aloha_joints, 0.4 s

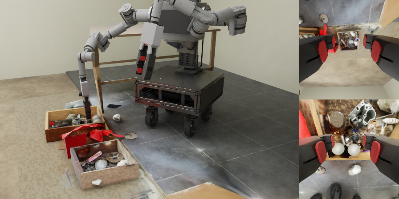R joints 135 -44 16 67 71 -63 -118, 437 -571 112, -3 3 -100, -67 -74 0, 106. L joints -166 -115 143 -57 -44 104 151, 596 29 545, 20 -14 -97, 63 78 2, 106. Torso joints 130. Base. Camera 1876 845 949, -81 -48 -34, -51 86 0
[-2.889, -2.013, 2.492, -0.986, -0.770, 1.811, 2.631, 1.00, 2.355, -0.761, 0.277, 1.161, 1.235, -1.100, -2.063, 1.00, 0.130, 0.000, 0.000, 0.000]

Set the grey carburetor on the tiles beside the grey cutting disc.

[-2.889, -2.013, 2.492, -0.986, -0.770, 1.811, 2.631, 1.00, 2.350, -0.769, 0.277, 1.146, 1.242, -1.088, -2.074, 0.83, 0.130, 0.000, 0.000, 0.000]
